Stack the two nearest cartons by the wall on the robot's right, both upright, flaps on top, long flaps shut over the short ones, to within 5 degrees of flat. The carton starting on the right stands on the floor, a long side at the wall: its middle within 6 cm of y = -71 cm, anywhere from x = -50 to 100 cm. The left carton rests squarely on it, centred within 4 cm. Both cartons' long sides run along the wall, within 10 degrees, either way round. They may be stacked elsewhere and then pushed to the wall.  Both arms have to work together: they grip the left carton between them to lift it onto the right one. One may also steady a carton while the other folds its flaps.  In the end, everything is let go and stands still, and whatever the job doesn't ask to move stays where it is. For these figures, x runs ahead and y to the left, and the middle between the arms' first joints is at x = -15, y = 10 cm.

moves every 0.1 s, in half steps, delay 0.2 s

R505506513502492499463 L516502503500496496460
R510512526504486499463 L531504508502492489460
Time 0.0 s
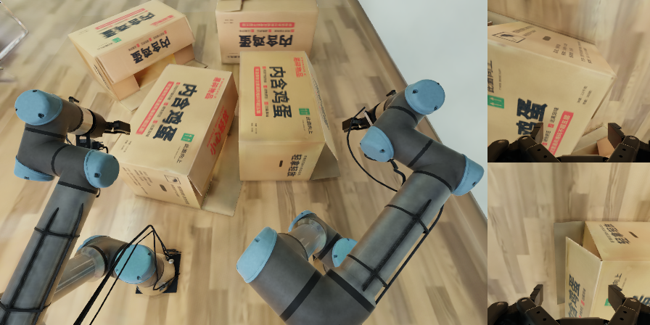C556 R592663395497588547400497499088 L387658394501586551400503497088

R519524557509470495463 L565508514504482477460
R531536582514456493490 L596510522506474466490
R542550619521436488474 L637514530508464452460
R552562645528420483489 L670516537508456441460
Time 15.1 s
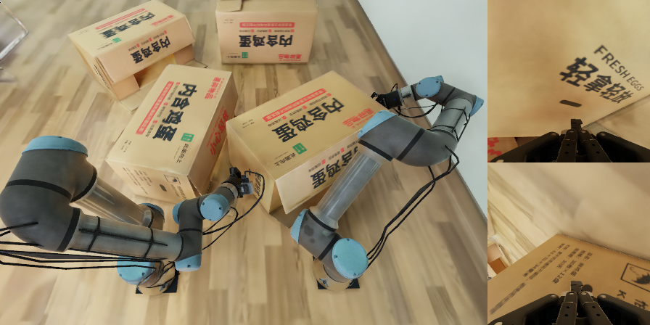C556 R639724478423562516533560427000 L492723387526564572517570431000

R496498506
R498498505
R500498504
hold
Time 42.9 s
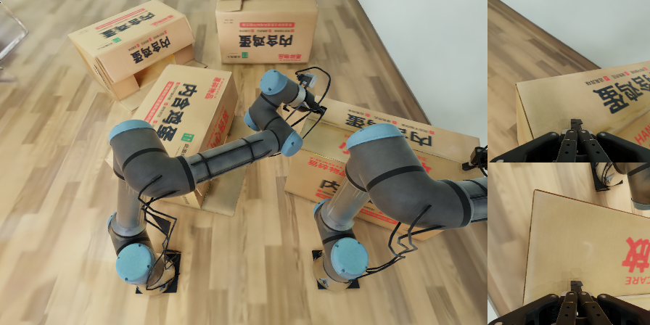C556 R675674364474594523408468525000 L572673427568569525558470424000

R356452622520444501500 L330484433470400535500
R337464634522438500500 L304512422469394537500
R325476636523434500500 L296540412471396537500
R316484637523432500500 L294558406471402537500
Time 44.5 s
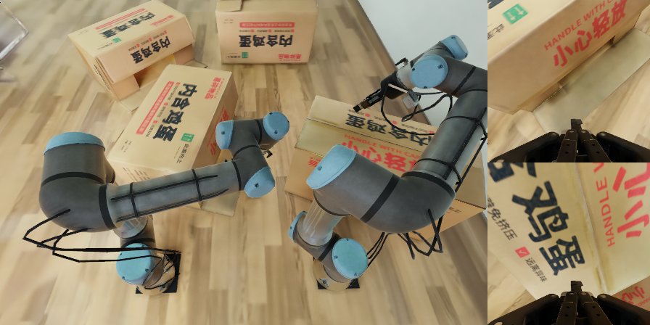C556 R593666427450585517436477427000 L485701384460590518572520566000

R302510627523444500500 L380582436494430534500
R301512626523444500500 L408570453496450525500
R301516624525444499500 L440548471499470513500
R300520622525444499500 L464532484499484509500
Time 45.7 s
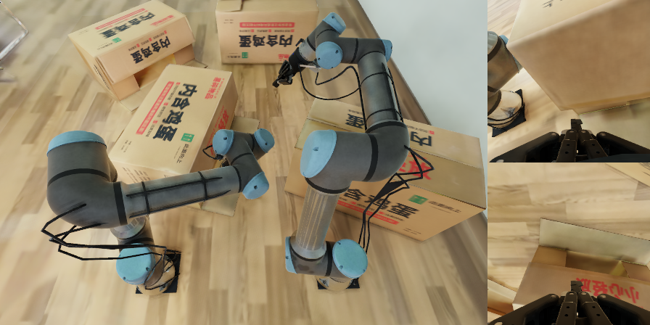C556 R522673471444582506500508400000 L463716373439579493533533588000

R318544600532452501500
R334542592530458501500
R365534574524466502500
R393528557520474501500
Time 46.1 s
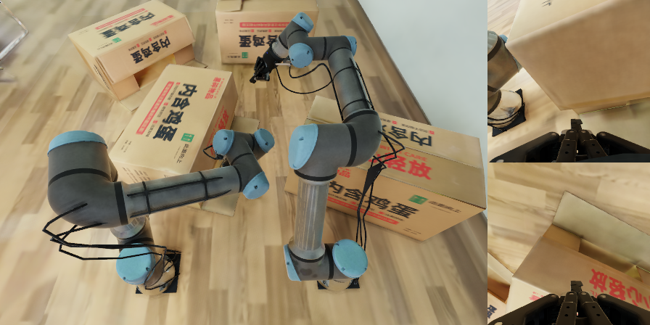C556 R499678484442582506521522405000 L463716373439579492533534588000

R429520537513484501500
R455512523509490501500
R475508514504494500500
R488504509
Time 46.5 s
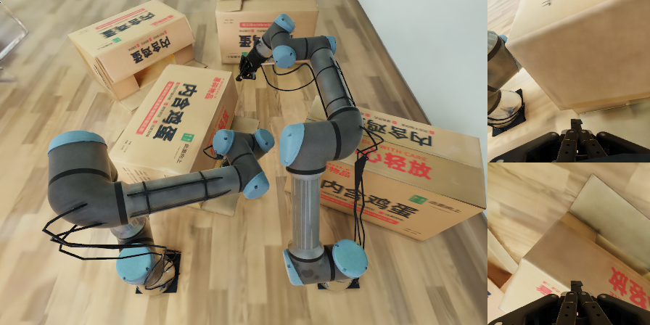C556 R487681490441581506530529409000 L463716373439579492533534588000

R496504506
R499504503
hold
hold
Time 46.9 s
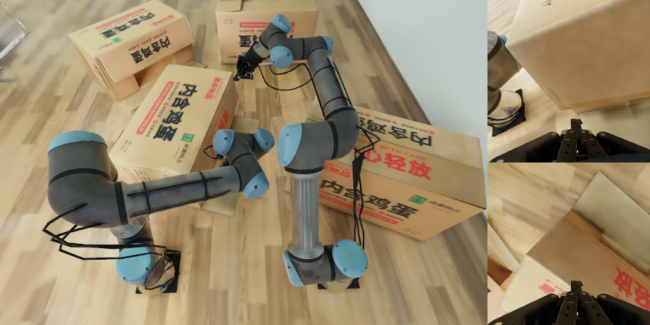C556 R486682491441581506532530410000 L463716373439579492533534588000

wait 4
L491500504
L479500508
L463500514
L449500519
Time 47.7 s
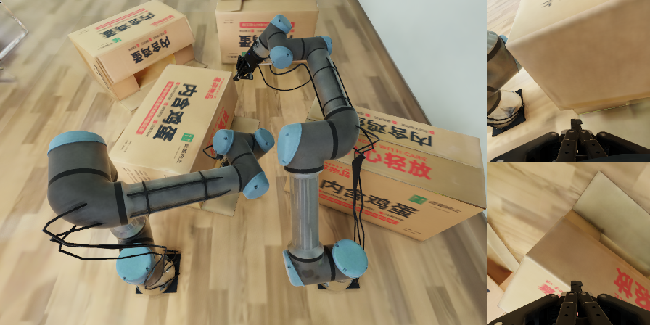C556 R486682491441581506532530410000 L463715373439579493533533588000

L445500518
L445500518
L447502518
L448502515
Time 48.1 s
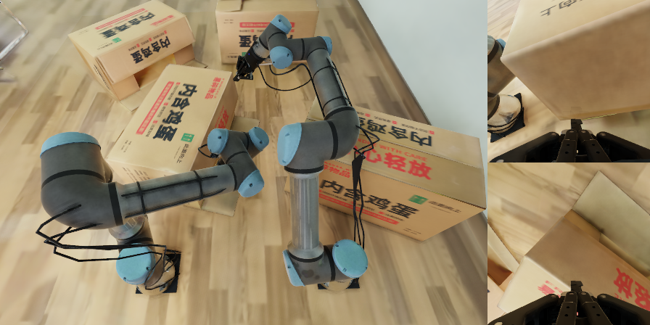C556 R486682491441581506532530410000 L457715375439579493533533588000

L449502513499502498500
L450502510
L448500503499504498500
L447500496500508500500
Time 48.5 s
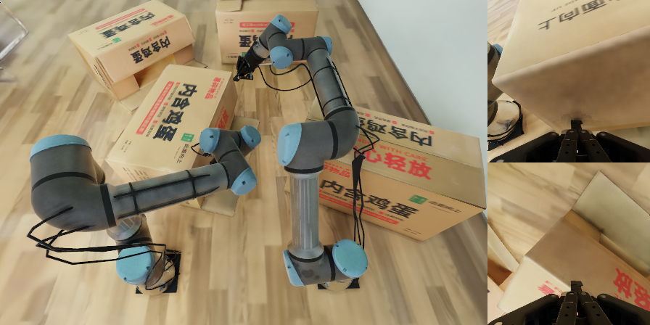C556 R486682491441581506532530410000 L451715377440579493533533588000

L436500490500512500500
L426500485500514500500
L408500481500518500500
L394498480500522500500
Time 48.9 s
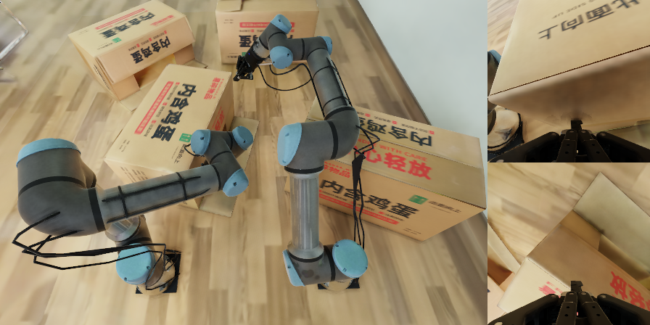C556 R486682491441581506532530410000 L444715376440580495537533587000

L383498480500524500500
L375498481500526500500
L371498482500526500500
L368500485500528500500
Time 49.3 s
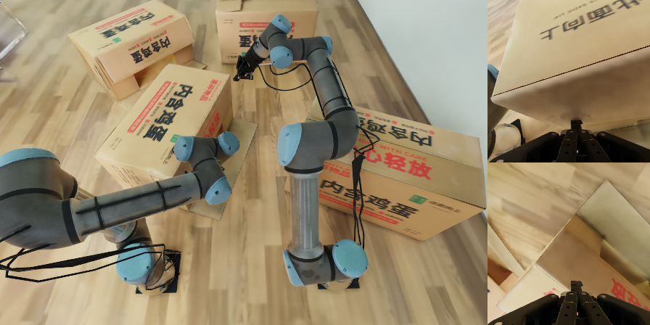C556 R486682491441581506532530410000 L432715374440580501545533583000

L365500488498528501500
L365500493498528501500
L364500497498528501500
L366498501500528500500
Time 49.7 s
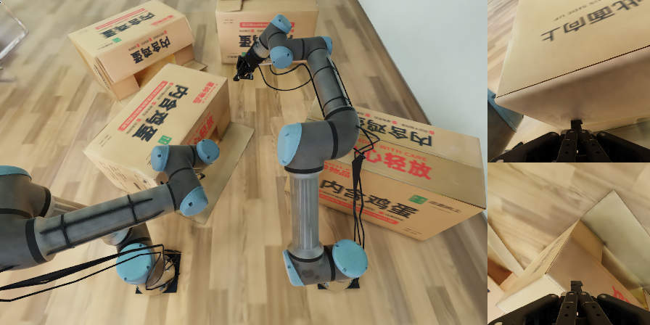C556 R486682491441581506532530410000 L416714372440580507554533577000

L365498504501528502500
L366498507501528502500
L368498511501526502500
L367498516500526500500
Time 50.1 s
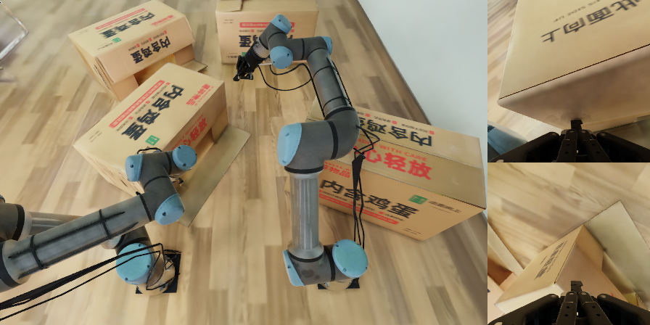C556 R486682491441581506532530410000 L400714372442580514563533570000

L368498519500526500500
L367498522500528500500
L371498525500528500500
L372498529501526502500
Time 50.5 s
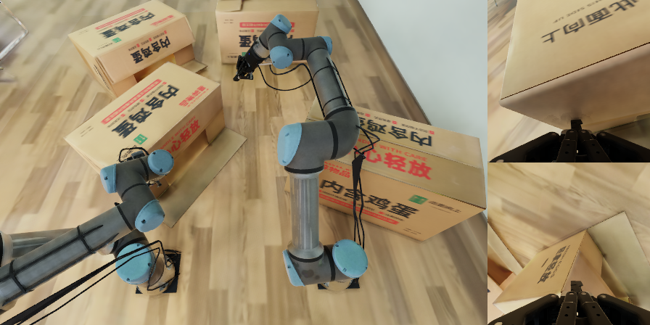C556 R486682491441581506532530410000 L384714374444580521570533563000

L379498530501526502500
L384498533501524502500
L389496533501524502500
L394496536501522502500
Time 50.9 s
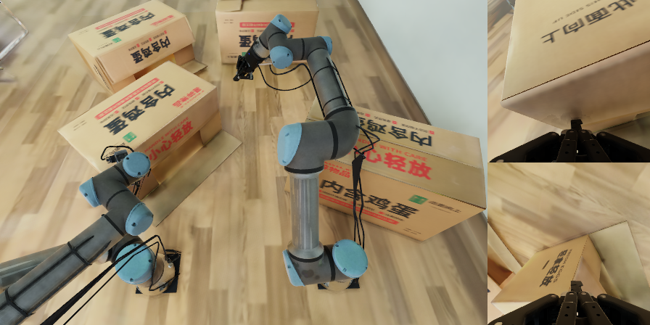C556 R486682491441581506532530410000 L369713378446580527577533554000

L396496537501522502500
L397498539501522502500
L398498540500522500500
L399498544500522500500
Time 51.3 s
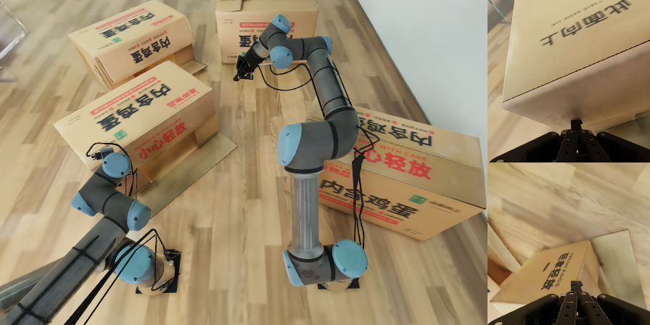C556 R486682491441581506532530410000 L357713383449580532582533547000

L397498549500524500500
L394498553500524500500
L392498560501526502500
L388496565501526502500
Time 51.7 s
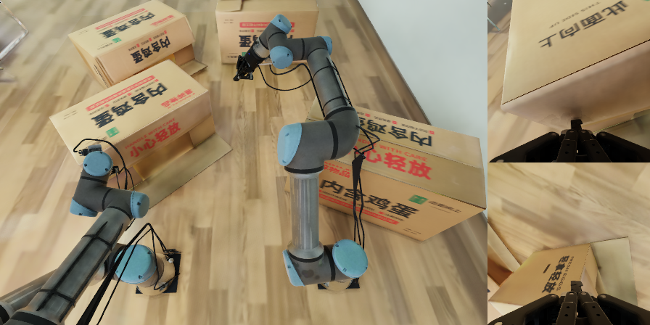C556 R486682491441581506532530410000 L345713388453580537586533539000

L391498569501526502500
L394498570501526502500
L405498565500524500500
L414498560500522500500
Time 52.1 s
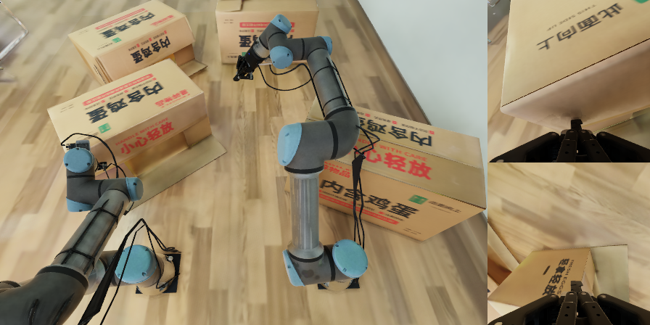C556 R486682491441581506532530410000 L332712396457580542590534529000

L431498549500518500500
L445500542500514500500
L464500529500508500500
L477500517
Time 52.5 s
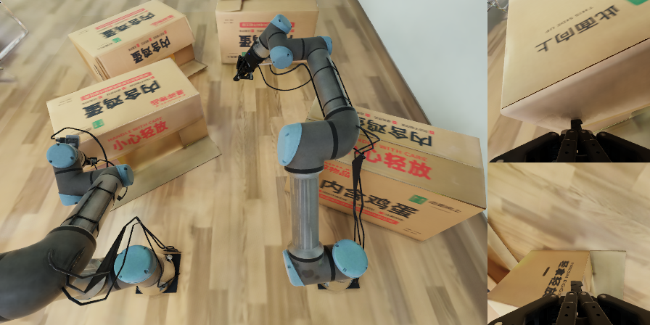C556 R486682491441581506532530410000 L323712403460580545592534521000

L486502509
L493502505
L497502503
hold
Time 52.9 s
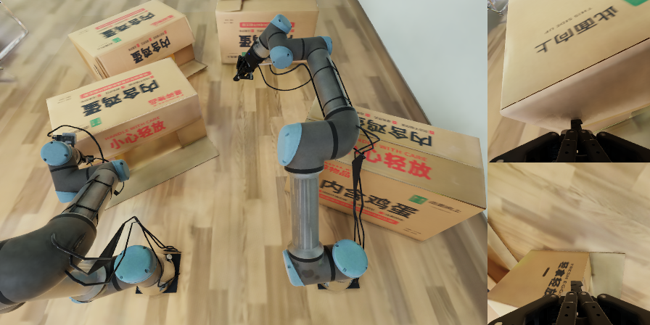C556 R486682491441581506532530410000 L320712405461580546592534519000

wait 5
L506486493
L510472488
L529442481501500497500
L547416476502500495500
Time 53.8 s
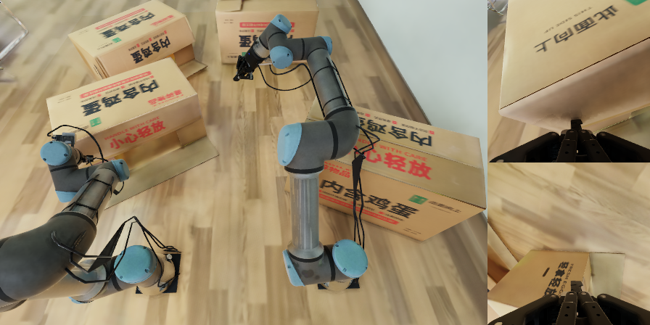C556 R486682491441581506532530410000 L320711405461580546592534519000

L577384484504498488500
L603362491504496482500
L617350522504494477500
L626346551503492473500
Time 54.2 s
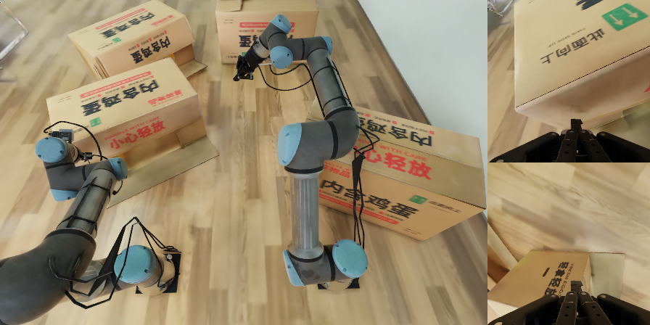C556 R486682491441581506532530410000 L327701403464581547593530520000

L612360599504490475500
L596374637502488476500
L575400671501488480500
L560424695500488483500
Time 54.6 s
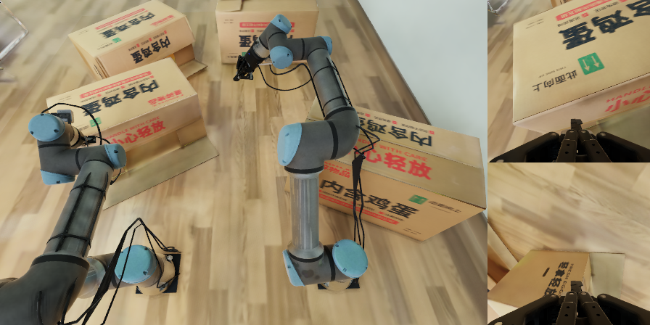C556 R486682491441581506532530410000 L340683411471583547595520524000

L547446711499488485500
L538464721497490486500
L531476725497490486500
L527486727497490486500
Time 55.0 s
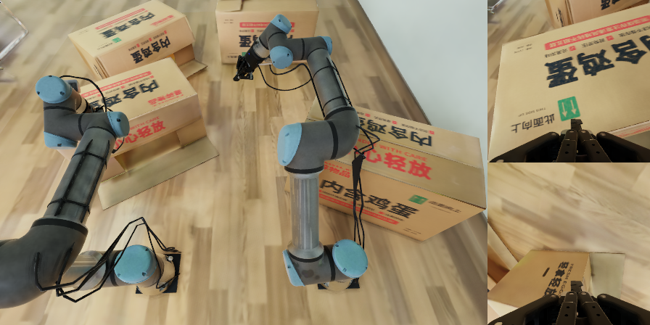C556 R486682491441581506532530410000 L347673434474585546595513529000

L524492728497488486500
L524496728497488486500
L522500731500488487500
L522502731500488487500
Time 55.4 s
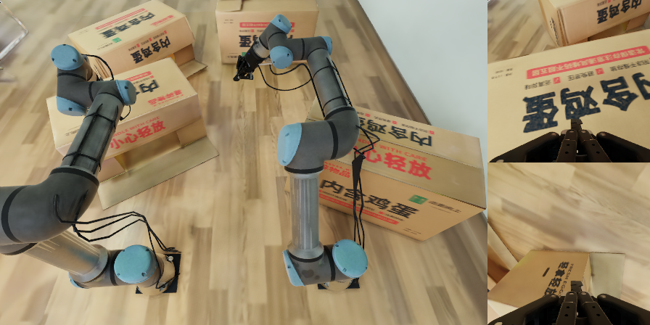C556 R486682491441581506532530410000 L350671462477587544594508533000

L520504732503486486500
L522506731505486485500
L521512727508486486500
L522520724510486486500
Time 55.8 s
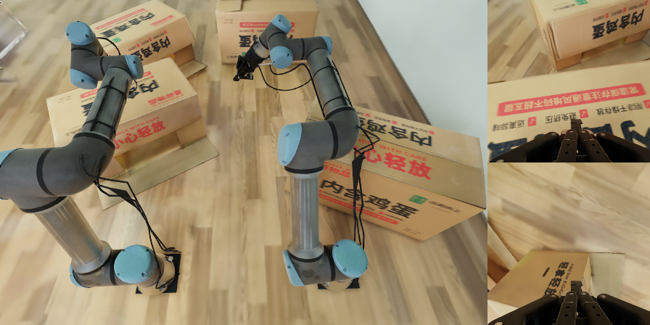C556 R486682491441581506532530410000 L352671490480588543592503538000

L517532701510488488500
L516544680510488488500
L509552638507492491500
L504554601506494493500
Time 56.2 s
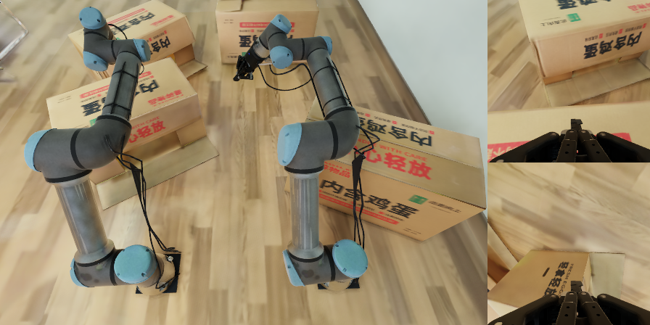C556 R486682491441581506532530410000 L354673516482587546590496543000

L502544563
L501530536
L501518519
L499508509
